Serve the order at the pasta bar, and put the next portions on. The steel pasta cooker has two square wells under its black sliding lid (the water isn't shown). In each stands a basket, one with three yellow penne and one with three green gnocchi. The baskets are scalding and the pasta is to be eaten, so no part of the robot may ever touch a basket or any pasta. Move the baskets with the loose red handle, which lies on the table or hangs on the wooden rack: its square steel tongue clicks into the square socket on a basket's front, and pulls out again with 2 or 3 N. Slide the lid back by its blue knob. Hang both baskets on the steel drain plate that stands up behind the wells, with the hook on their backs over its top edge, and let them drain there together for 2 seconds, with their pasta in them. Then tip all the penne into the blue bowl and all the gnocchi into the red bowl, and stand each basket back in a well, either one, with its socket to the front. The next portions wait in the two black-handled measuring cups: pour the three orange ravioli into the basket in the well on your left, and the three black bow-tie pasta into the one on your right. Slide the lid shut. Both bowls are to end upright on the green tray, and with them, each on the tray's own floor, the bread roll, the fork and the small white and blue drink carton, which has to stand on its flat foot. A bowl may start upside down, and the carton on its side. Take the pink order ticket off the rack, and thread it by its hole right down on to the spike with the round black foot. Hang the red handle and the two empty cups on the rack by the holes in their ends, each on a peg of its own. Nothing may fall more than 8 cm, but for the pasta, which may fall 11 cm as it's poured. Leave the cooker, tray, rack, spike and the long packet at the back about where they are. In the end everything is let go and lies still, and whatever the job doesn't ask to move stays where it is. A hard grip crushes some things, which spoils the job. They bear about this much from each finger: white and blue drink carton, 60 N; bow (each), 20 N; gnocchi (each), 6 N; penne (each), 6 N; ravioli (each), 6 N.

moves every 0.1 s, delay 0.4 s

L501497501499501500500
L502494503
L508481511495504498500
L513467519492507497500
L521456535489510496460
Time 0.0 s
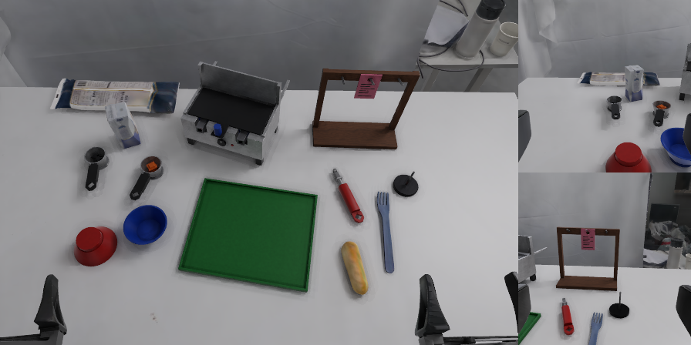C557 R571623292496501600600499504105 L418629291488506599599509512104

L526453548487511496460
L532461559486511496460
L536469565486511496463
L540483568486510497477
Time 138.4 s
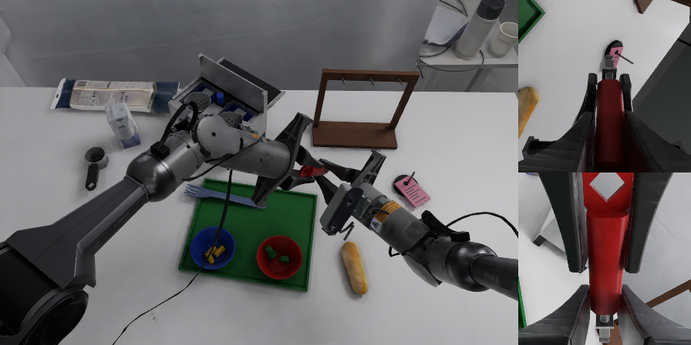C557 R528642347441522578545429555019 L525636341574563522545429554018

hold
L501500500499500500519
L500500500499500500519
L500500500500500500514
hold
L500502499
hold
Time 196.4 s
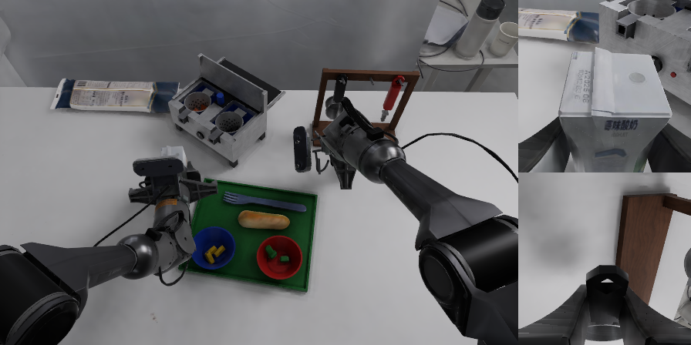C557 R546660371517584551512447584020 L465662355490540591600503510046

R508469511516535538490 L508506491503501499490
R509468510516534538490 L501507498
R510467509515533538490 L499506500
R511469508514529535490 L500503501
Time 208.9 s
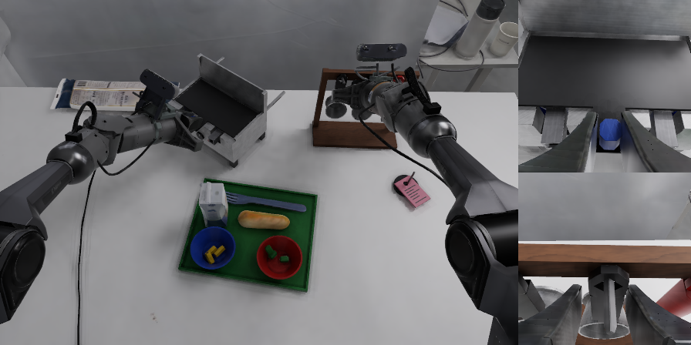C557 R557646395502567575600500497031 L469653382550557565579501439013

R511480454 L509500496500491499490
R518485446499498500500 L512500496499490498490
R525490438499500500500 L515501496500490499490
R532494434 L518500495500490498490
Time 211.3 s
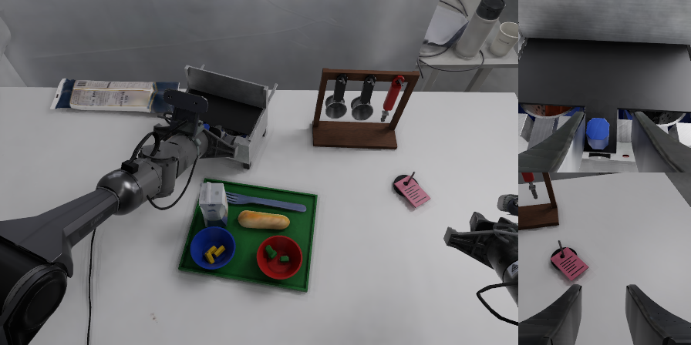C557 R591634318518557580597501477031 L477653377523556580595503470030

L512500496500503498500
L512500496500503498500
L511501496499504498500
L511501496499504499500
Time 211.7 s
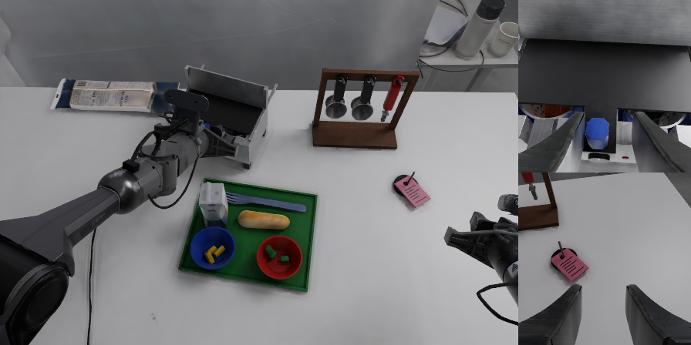C557 R591634318518557580597501477031 L477653377523556580596503471031

L512500495499504499500
L512500495499504499500
L511500496499504498500
L511501496500503498500
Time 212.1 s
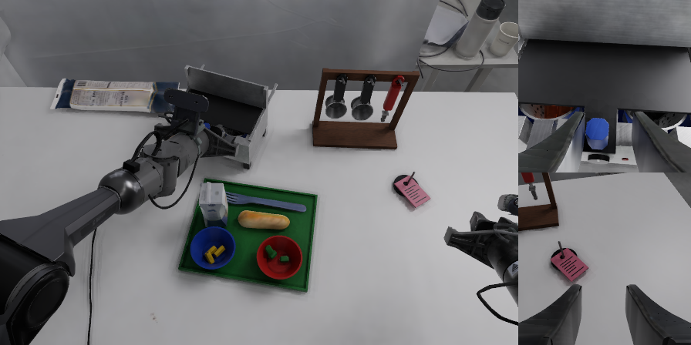C557 R591634318518557580597501477031 L477653377523555580596503471031

L511501495500503498500
L511500495499503498500
L511500495499504498500
L511500495499504499500
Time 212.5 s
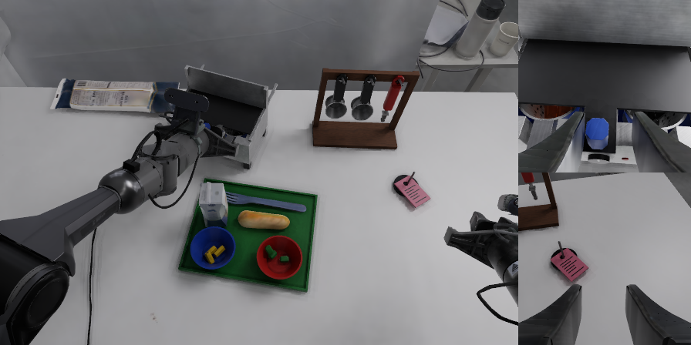C557 R591634318518557580597501477031 L477653377523556580596503471031

L511501495499504499500
L511500495499504499500
L511500495499504498500
L511501495499503498500
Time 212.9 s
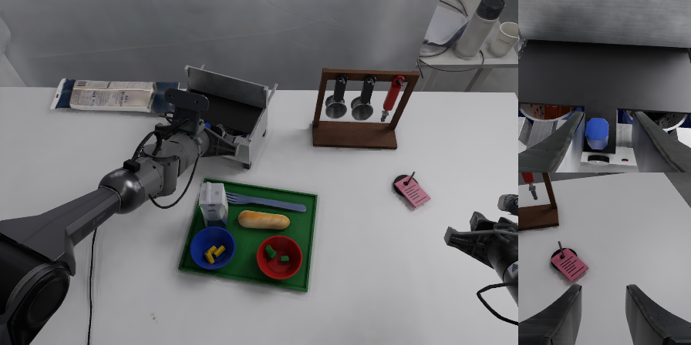C557 R591634318518557580597501477031 L477653378523555580596503471031

L511501495500503498500
L511500495500503498500
L512500494500506498500
L514500494500508499500
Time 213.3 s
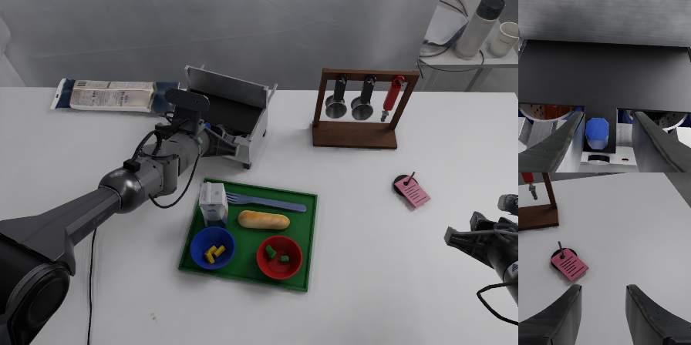C557 R591634318518557580597501477031 L477653378523556580596503471031

L512501494499512499500
L509500495499514499500
L502501497499515499500
L496501499499515499500
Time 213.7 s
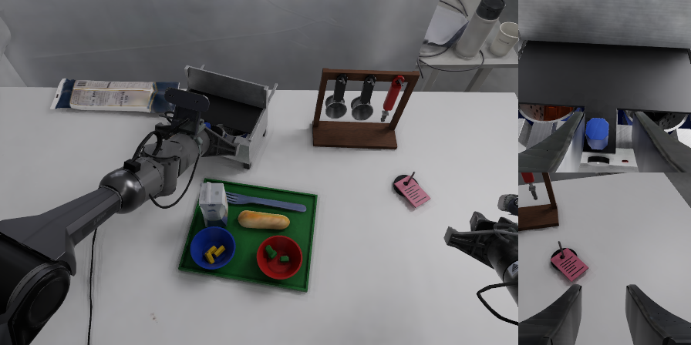C557 R591634318518557580597501477031 L478653378523555580595503470031

L491501501499513500500
L486501504499510501500
L486501504500506501500
L486501505
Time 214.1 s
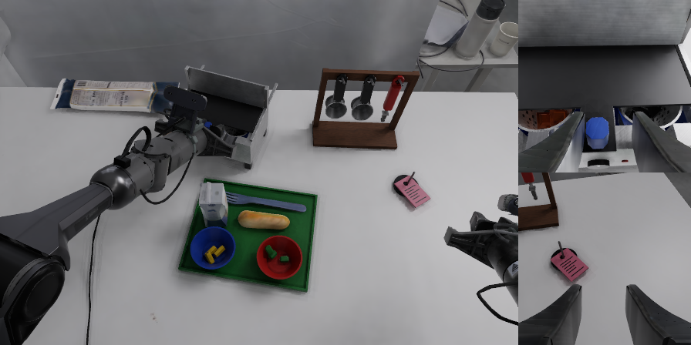C557 R591634318518557580597501477031 L478653378535555576591501458031

L486501505
L487501505
L487501505500497501477
L486501505500497501477
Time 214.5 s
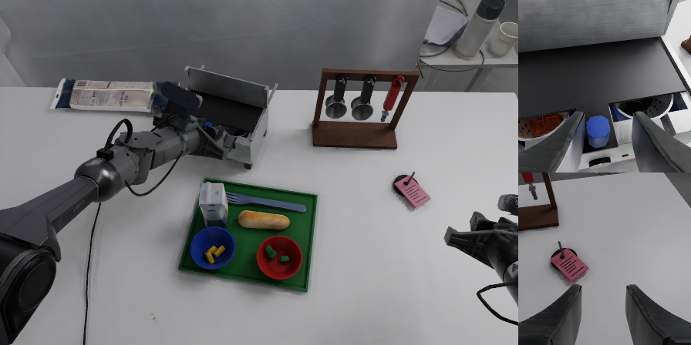C557 R591634318518557580597501477031 L478653377544556571585501447031

L490501503500498500489
L493501502500499500494
L494501502499499500494
L494501501499499500494
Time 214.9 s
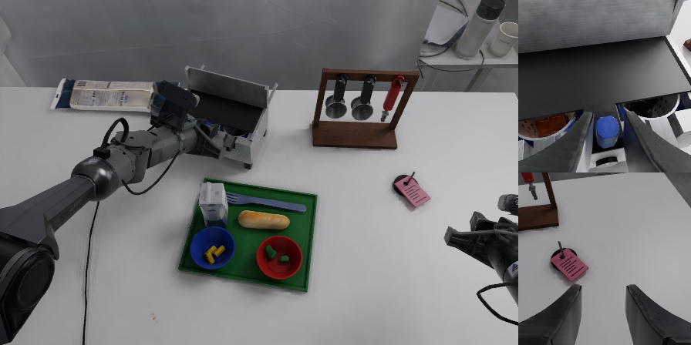C557 R591634318518557580597501477031 L476653378543556571586501448015

L495501502
L495503503499499501490
L500502509
L504502515499500501490
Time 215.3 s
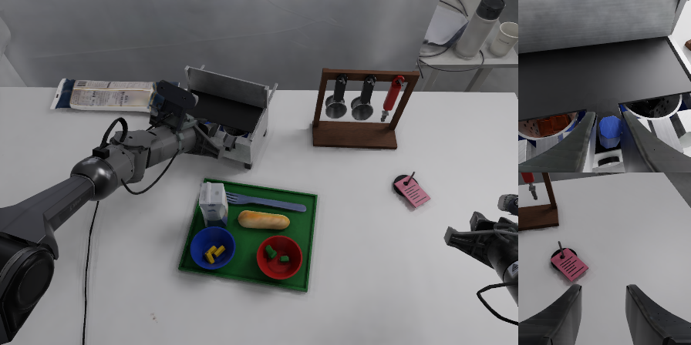C557 R591634318518557580597501477031 L476653378543556571585501448015

L510501523
L515500527500501501490
L518499526500502500490
L519498523501503500490
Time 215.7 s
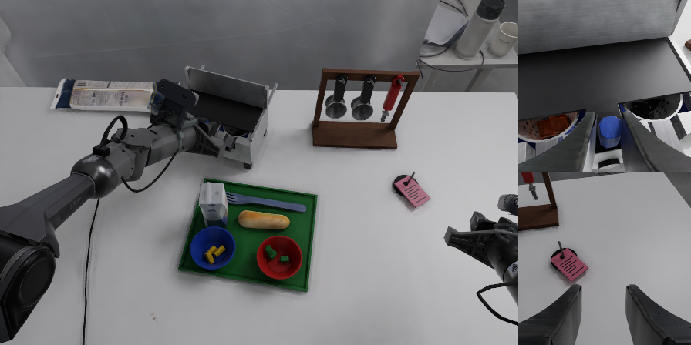C557 R591634318518557580597501477031 L477653380543556571585500448015

L520498516501503500490
L521498510501504501490
L522499504501504501490
L523498501501504501490
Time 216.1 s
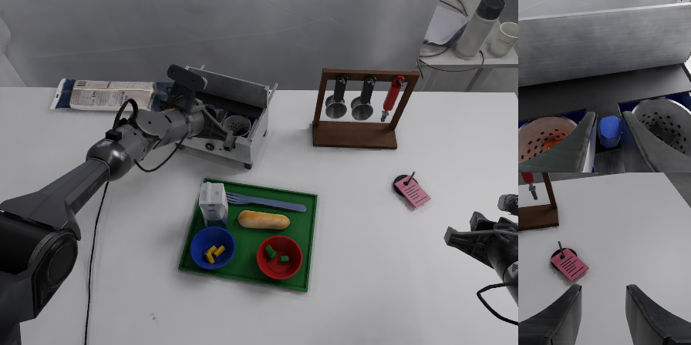C557 R591634318518557580597501477031 L480653390544556570585500447015

L525498499501504500490
L528498499501503500490
L530497500502503499490
L531497500502502499490
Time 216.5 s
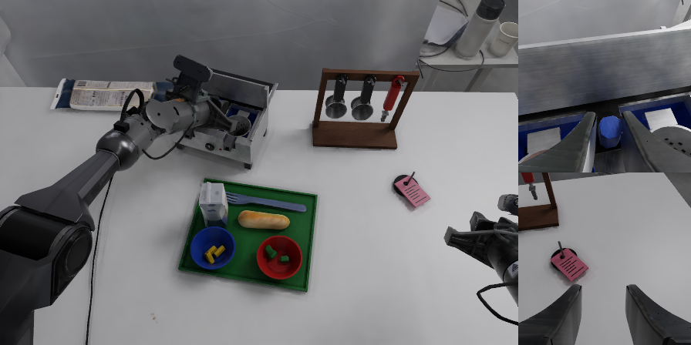C557 R591634318518557580597501477031 L482653394544556570584500446015

L533497500503502499490
L535497499503502499490
L535497499503503498490
L534497498503503498490
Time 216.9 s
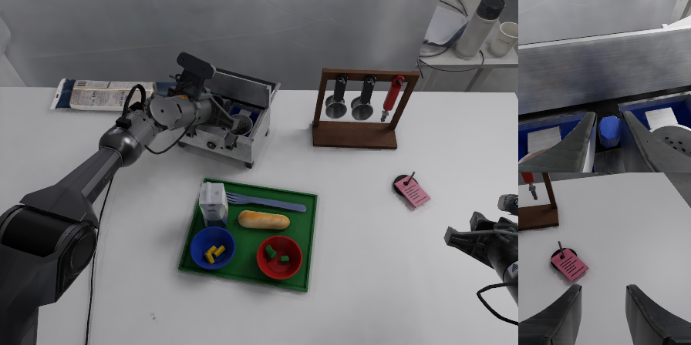C557 R591634318518557580597501477031 L483653395544558568584501445015

L532497497503503498490
L531497496503502498490
L529497495503502498490
L528497495503503498490
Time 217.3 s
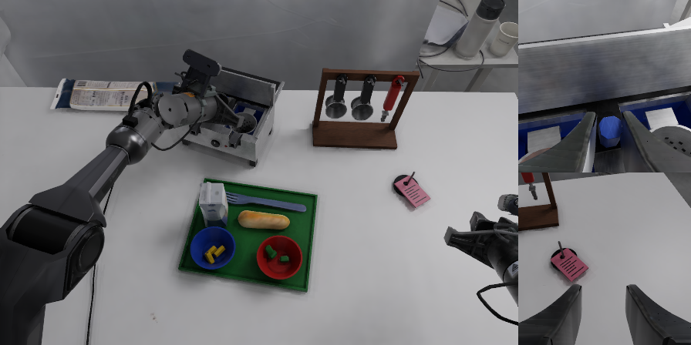C557 R591634318518557580597501477031 L485653396544558568584501445015

L528498495503503498490
L528497495503503498490
L528497495503503498490
L528497495503503498490
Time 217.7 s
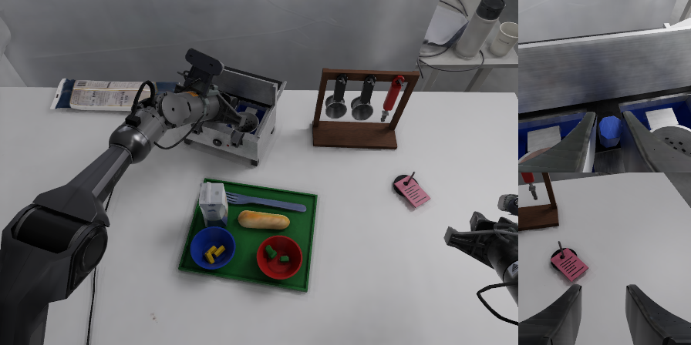C557 R591634318518557580597501477031 L486653396544559568584501445015

L528497495503503498490
L528498495503503498490
L528498495503503498490
L528497495504503498490
L527497495504503498490
L527498495504503498490
L528498495503503498490
L527498495503503498490
L527497495503502498490
L500500500500500500490
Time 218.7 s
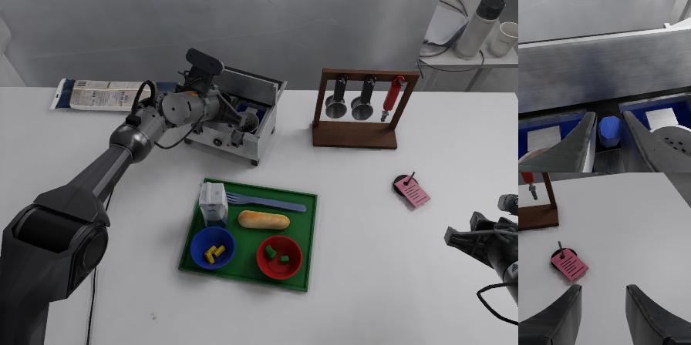C557 R591634318518557580597501477031 L486653396544559568584501445015

hold
L503500500
L503499500
L503497500502500499490
L504495499503501499490
L501495492504501498490
L499494486505501498490
L493495477504500499490
L490496471504500499490
L487498469503499500490
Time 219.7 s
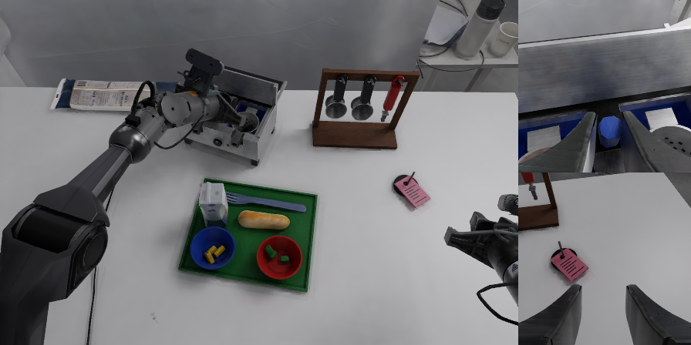C557 R591634318518557580597501477031 L486653395545558568583500445015

L486499470502498500490
L487499475
L488500480501497501490
L491499487501497501490
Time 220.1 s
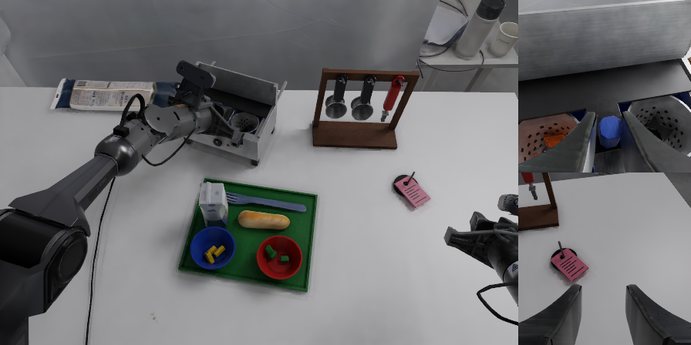C557 R591634318518557580597501477031 L482653386546556569583500444015

L493499492
L495499496
L495499498
L496499499
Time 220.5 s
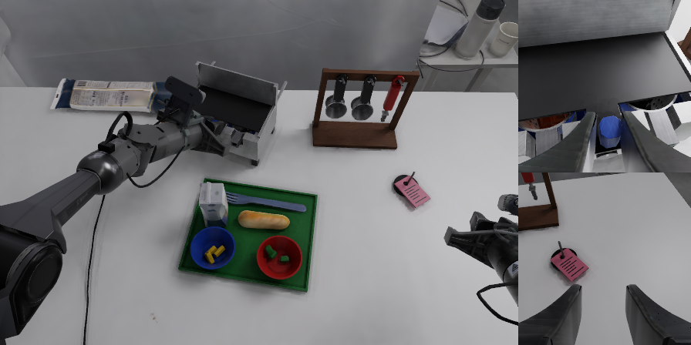C557 R591634318518557580597501477031 L479653378546556569583500444015

L496499500
L496499500501498501516
L496499500501498501516
L496499501500498501511
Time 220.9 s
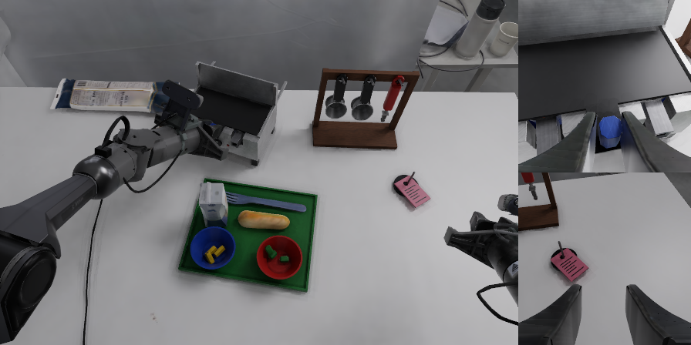C557 R591634318518557580597501477031 L479653377546556569583500444015

L492496505501496500500
L492496505501497500500
L493496505502497501500
L495496504
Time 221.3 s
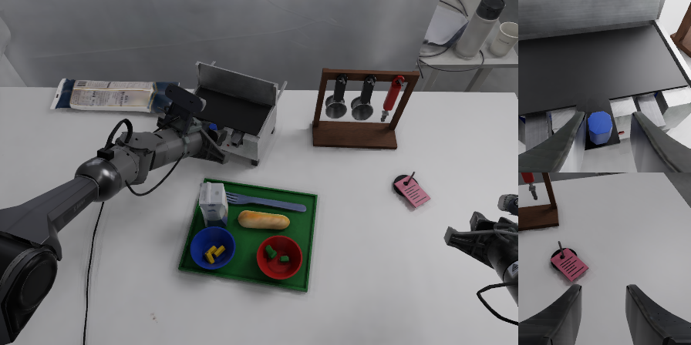C557 R591634318518557580597501477031 L480654376547557568582500443029

L495497504
L497499502
L498499501
hold
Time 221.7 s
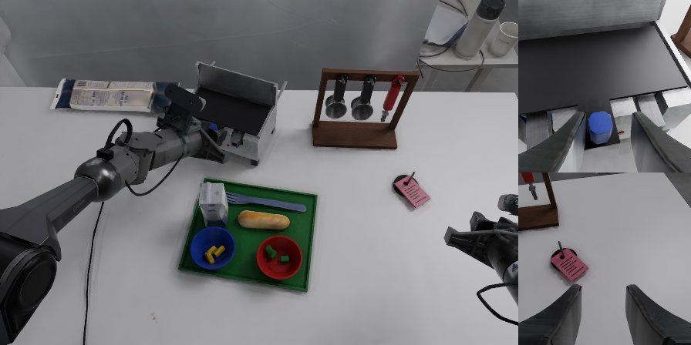C557 R591634318518557580597501477031 L480653376546557569583500445029

hold
hold
hold
L499500499
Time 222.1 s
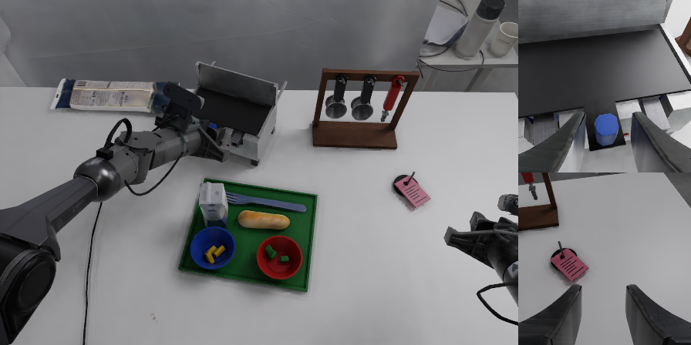C557 R591634318518557580597501477031 L479653376545556569584501445029

L498499498499500500500
L496492494
L493487490
L485481482497498501500
L477478477496496500500
L465481467494493501500
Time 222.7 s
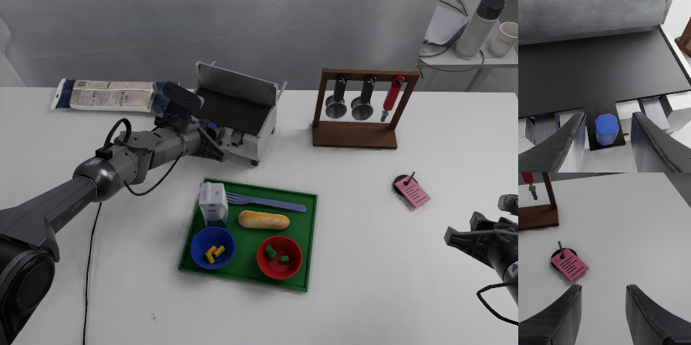C557 R591634318518557580597501477031 L479652376545556570584501446029

L456486460493491501500
L448492453493488501500
L444495450493486501500
L442496449495484501500
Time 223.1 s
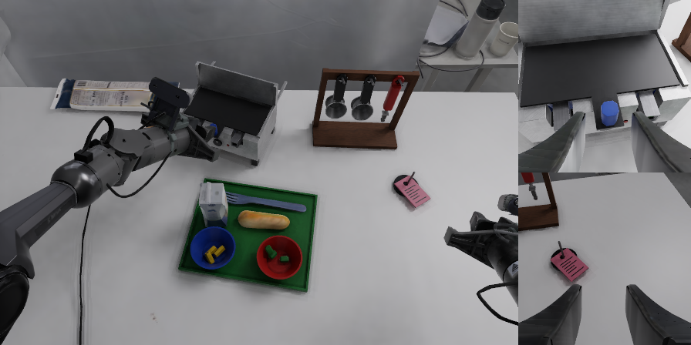C557 R591634318518557580597501477031 L473643369542558570586501448029

L441495450496483501500
L440495450499482501500
L440494450500481500500
L441495451502480500500
